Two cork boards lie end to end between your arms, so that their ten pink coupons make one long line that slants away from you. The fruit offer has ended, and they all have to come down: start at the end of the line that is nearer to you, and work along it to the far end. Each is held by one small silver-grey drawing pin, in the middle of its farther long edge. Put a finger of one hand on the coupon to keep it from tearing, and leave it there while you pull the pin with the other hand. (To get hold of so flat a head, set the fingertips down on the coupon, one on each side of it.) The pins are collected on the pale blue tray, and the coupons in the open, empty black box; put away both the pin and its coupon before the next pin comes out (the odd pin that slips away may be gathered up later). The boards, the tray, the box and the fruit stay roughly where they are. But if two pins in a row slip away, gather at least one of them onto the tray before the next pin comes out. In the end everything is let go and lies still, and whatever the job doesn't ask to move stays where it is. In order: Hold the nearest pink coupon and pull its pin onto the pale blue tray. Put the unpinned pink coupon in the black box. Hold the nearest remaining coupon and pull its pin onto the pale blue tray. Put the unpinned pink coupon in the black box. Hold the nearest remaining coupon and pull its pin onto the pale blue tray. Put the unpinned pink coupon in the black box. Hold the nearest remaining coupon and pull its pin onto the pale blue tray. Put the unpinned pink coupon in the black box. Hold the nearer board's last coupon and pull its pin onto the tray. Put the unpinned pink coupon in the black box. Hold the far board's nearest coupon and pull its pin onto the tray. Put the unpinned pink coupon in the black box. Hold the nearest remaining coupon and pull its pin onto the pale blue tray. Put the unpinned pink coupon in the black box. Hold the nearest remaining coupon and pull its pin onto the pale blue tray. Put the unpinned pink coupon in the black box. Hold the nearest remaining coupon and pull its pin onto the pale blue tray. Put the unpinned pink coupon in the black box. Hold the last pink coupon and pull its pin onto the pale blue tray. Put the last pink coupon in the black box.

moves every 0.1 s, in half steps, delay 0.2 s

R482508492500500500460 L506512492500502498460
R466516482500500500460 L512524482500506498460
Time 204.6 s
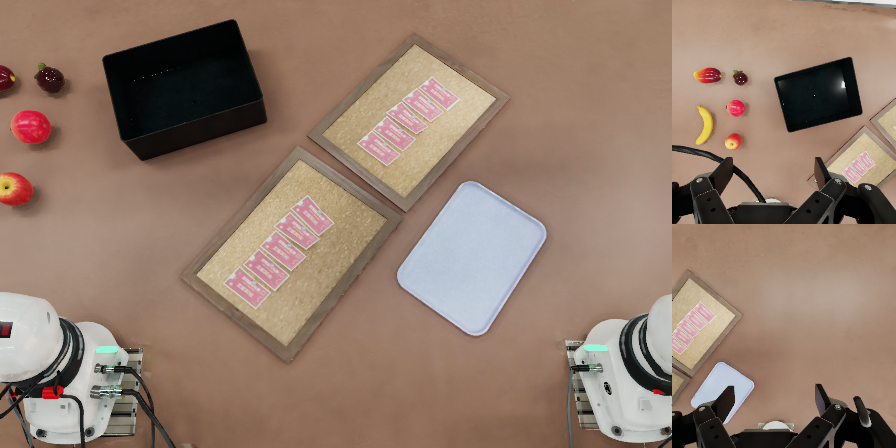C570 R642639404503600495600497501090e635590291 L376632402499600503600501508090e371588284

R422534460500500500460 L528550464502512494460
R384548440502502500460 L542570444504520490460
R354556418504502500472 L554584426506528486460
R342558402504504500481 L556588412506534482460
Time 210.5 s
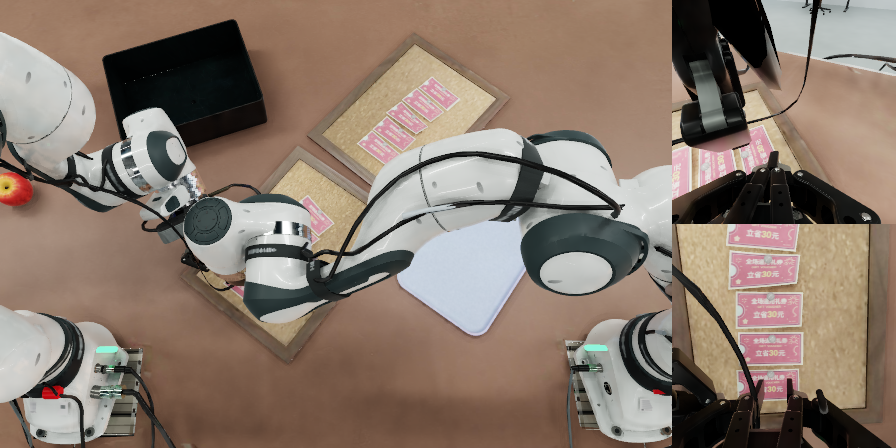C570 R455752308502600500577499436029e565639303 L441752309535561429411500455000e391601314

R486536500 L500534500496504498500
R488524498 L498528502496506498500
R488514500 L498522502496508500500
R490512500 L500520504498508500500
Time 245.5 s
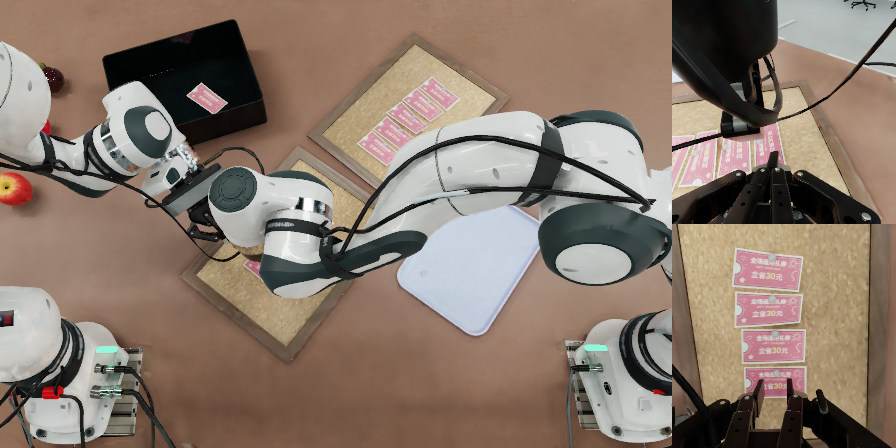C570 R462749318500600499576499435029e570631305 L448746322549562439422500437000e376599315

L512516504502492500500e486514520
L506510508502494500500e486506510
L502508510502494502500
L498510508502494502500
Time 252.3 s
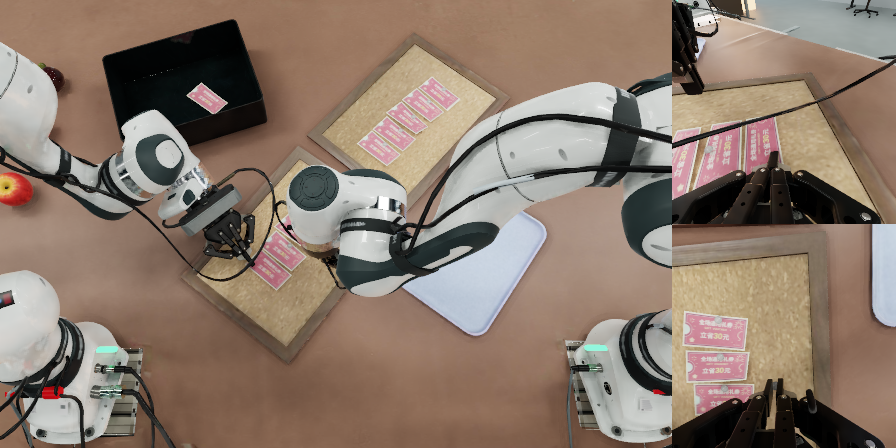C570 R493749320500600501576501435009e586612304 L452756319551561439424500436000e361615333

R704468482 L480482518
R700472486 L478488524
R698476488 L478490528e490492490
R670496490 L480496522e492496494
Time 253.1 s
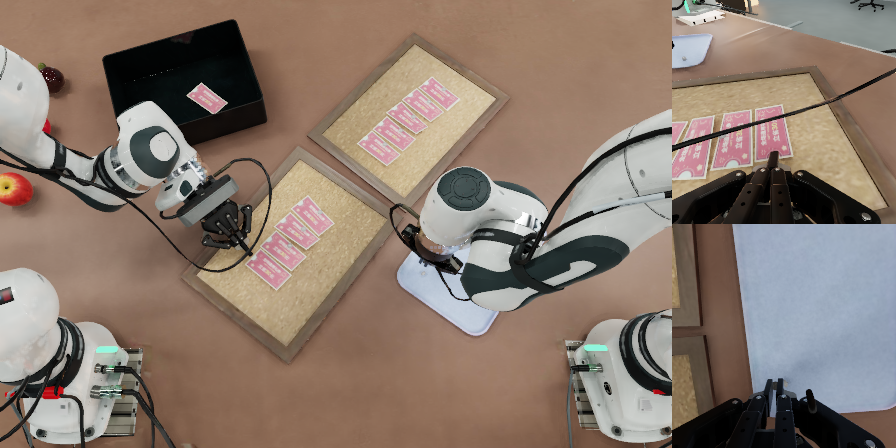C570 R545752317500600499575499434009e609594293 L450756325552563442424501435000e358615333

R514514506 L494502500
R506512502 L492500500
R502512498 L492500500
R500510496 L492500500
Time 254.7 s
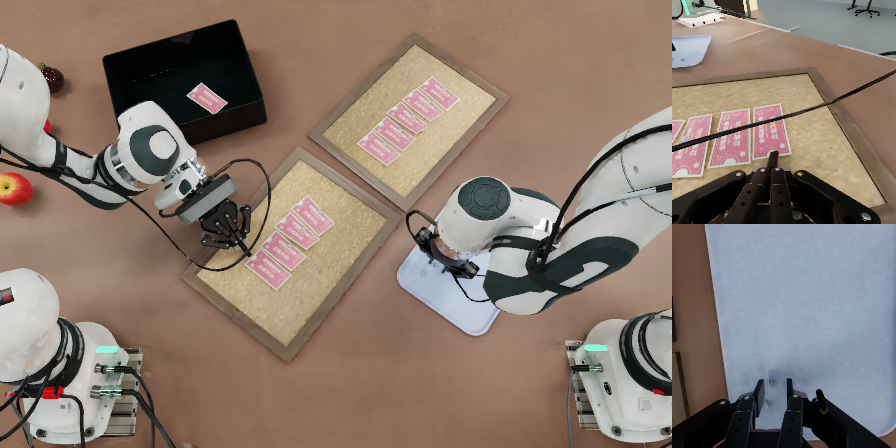C570 R549756318500600500576500435029e609595295 L450757325552561440424500435000e358616334

hold
hold
hold
hold
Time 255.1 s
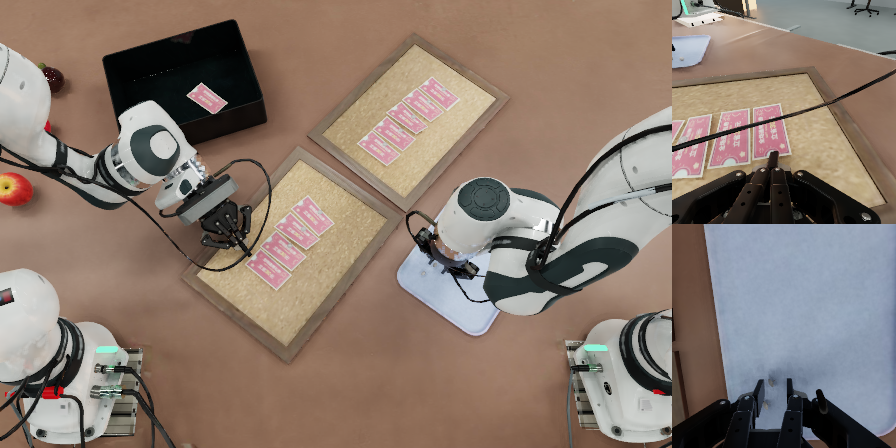C570 R549756317500600500576500435029e609595295 L450757325551561440423500436000e359616333

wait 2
L500500498
L504500496
L510500490
L514500486
L522500480
L526500472
L530500468
L532500466
L500500500500500500500
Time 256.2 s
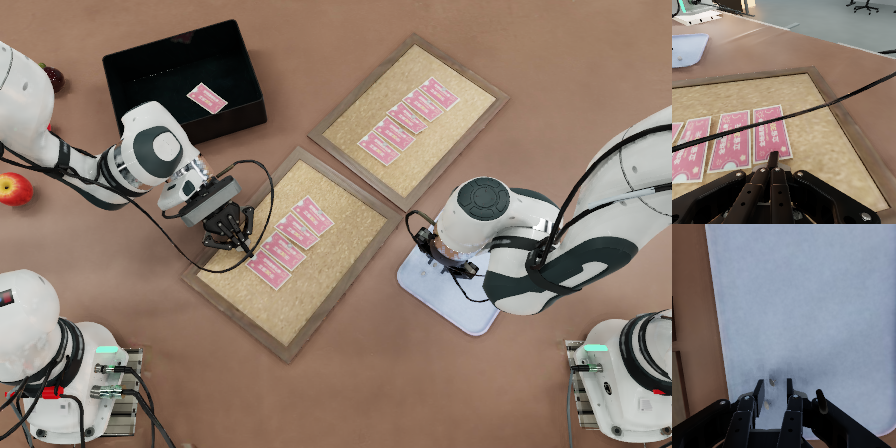C570 R549756318500600500576500435029e609595295 L451757324550562440423500436000e360616333

hold
L496500504
L498500504
L498500502
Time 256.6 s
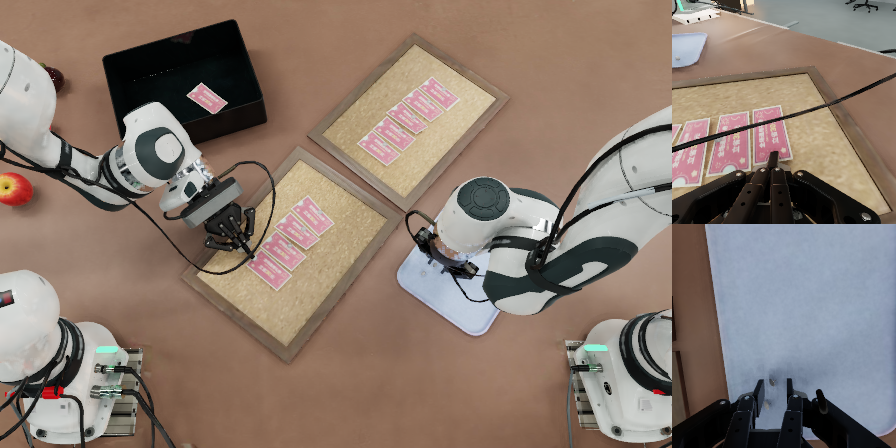C570 R549756318500600500576500435029e608595295 L452757323549563440423500437000e361615333

L500500500
L504500496
L508500494
L512500490
L516500486
L520500482
L524500478
L528500474
L532500470
L532500468
L532500468
L532500470
L530500472
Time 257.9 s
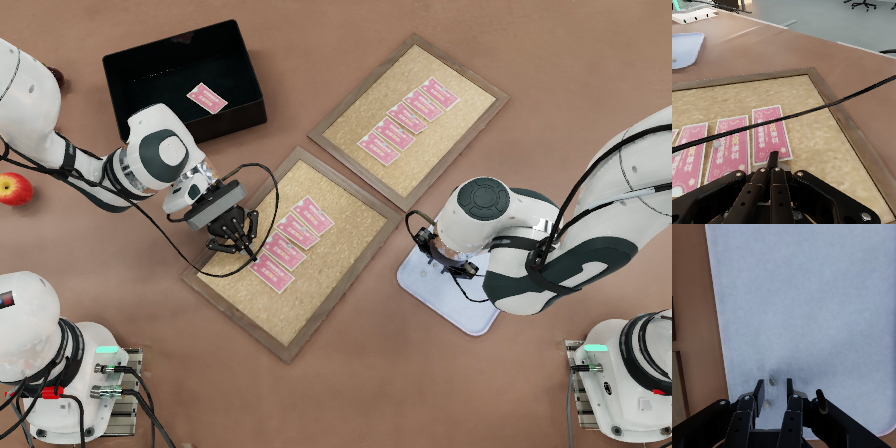C570 R549756318500600500576500435029e608595295 L454757322548563440422500437000e362615333

L528500474
L526500478
L524496478498496496500
L522492480498496496500
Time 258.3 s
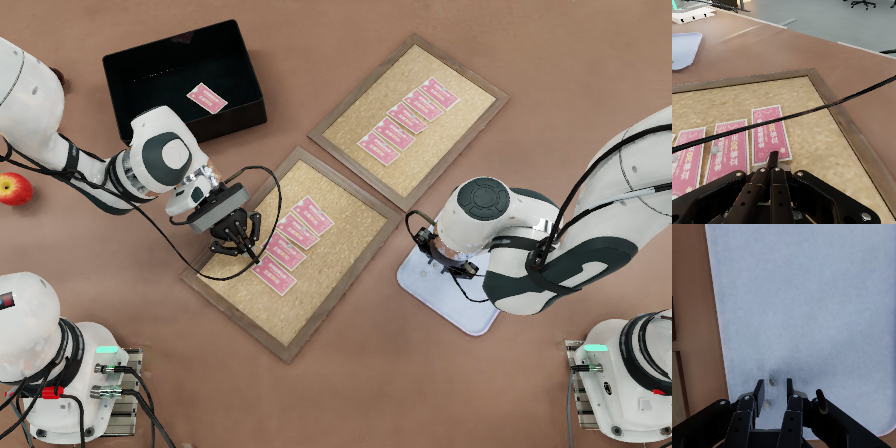C570 R549756318500600500576500435029e608595295 L454757320548564440422500438000e363615333

L522480480498496496500
L522468482496496496500
L520462484502494502540
L516460488508492508540
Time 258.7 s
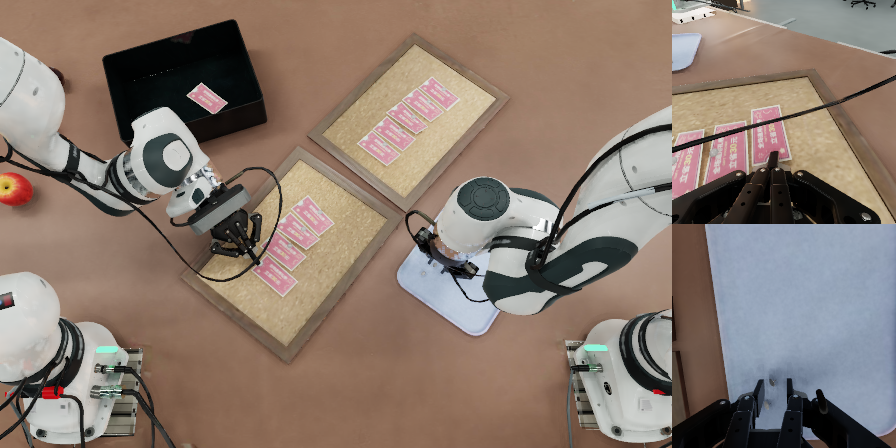C570 R549756318500600500576500435029e608595295 L455756320548564440422500438000e363615333

L518456480522490520540
L522454472534488532540
L534466454546488546536
L538480442554488556522
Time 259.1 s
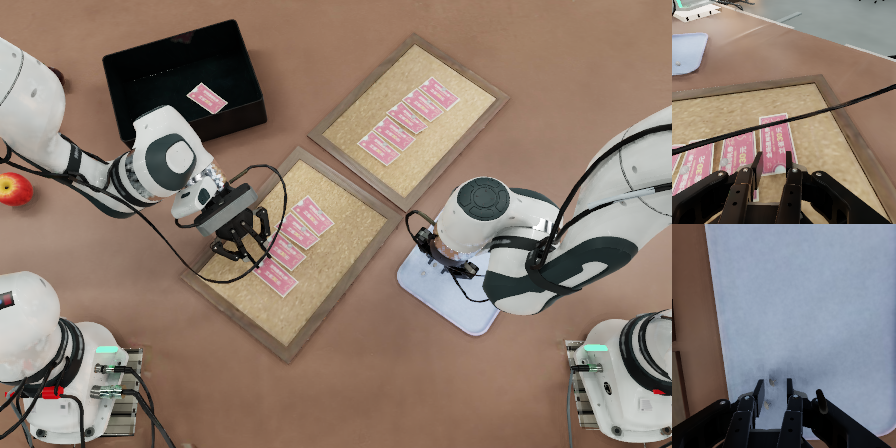C570 R549756318500600500576500435029e608595295 L459752320547568445424500435036e366610328

L540494442560488562509
L544494448564488560500
L538492464564488556500e612456336
L534490476560488550500e580478376
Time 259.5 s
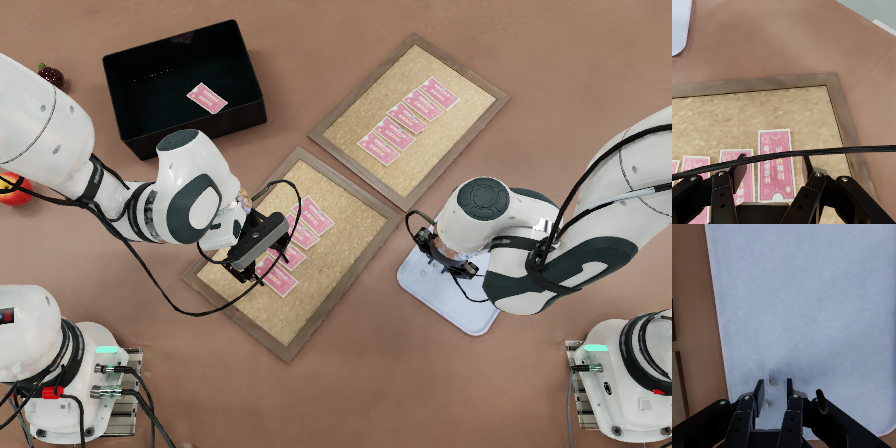C570 R549756318500600500576500435029e608595295 L466751310525591469430495429065e385598309

L526494484550488540500e554492418
L524498484540488534500e542500452
L518502488526492524500e532504474
L514502492514494516500
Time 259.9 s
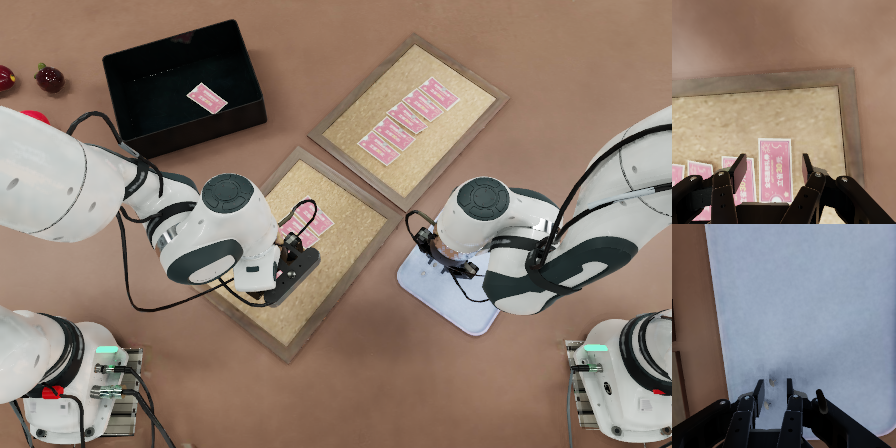C570 R549756318500600500576500435029e608595295 L469750308509599490433499426065e395594293

L504506498506498508500
L496508502502500506500
L492510500
L492510496
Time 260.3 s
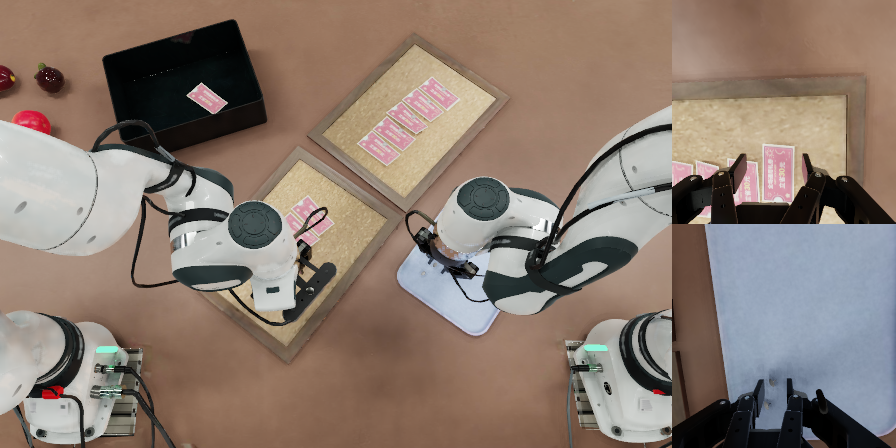C570 R549756318500600500576500435029e608595295 L472749307503600500436502424065e398594290

L496508492
L500508492
L502506494
L504506494
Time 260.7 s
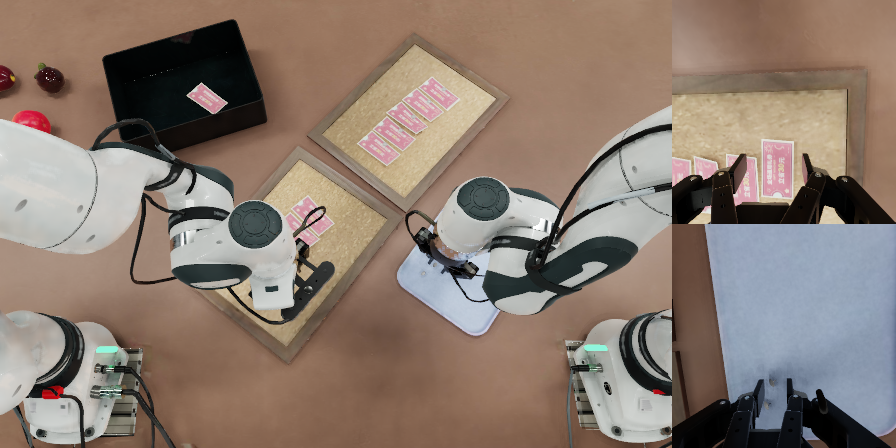C570 R549756318500600500576500435029e608595295 L471749308501600501435501424065e398594290

L504506496
L506506496
L504506498
L504504498
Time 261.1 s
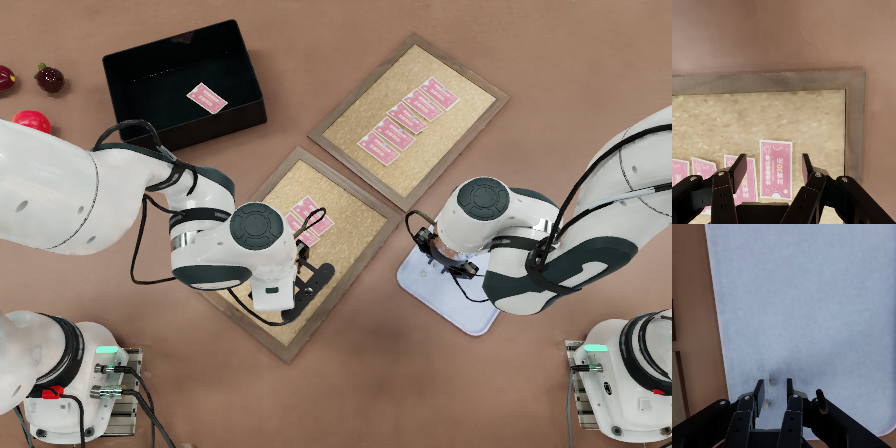C570 R549756318500600500576500435029e608595295 L471750307500600500435501424065e398594290

hold
hold
hold
hold
